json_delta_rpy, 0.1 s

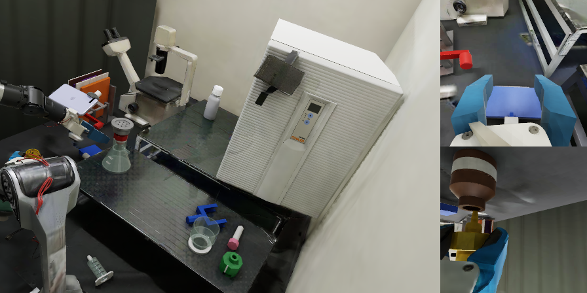R 284 133 113, 68 55 -49, -62 79 2, 44. L 516 91 129, 78 -18 -60, -19 -98 4, 60. Camera -253 -536 786, 83 21 -51, 40 -87 29

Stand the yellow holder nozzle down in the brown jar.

{"right": {"position": {"x": 0.1, "y": -0.2, "z": -2.2}, "grip": 0.00}}
